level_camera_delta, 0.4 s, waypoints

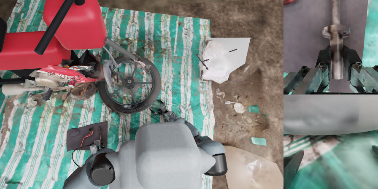R 82 1459 411, -70 34 63, 67 0 74, 101. L -335 1436 84, -8 88 46, 98 0 18, 17. Camera 1465, -1 95 32, 100 1 0

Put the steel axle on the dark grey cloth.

R502498498500500500500 L499500501500500500483
